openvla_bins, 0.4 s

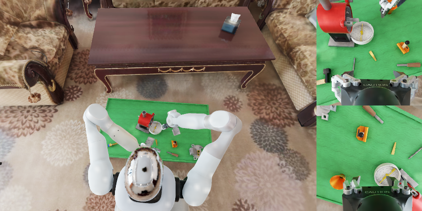R 72 169 1363, -10 28 96, -94 28 -18, 69. L -47 309 1295, 12 11 99, 93 33 -15, 101. Camera 1651, 2 -51 -86

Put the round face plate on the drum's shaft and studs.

154 147 124 126 157 179 177 128 128 128 128 128 128 255
